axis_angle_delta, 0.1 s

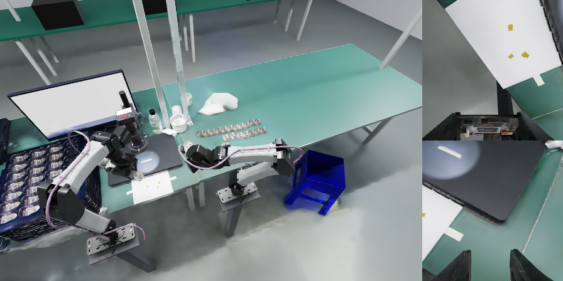R 183 -117 171, 67 36 -65, 48 -88 1, 26. L 184 142 199, -9 -15 -98, 85 -52 1, 36. Camera -377 -16 1021, 58 -23 -78, -37 -93 0

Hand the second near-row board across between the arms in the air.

right position: 1.5 -4.4 -1.6; rotation: -0.12 0.26 -0.96 12.4; gripper: 2.7
left position: -0.6 4.4 0.5; rotation: 0.22 0.03 0.98 4.7; gripper: 3.0
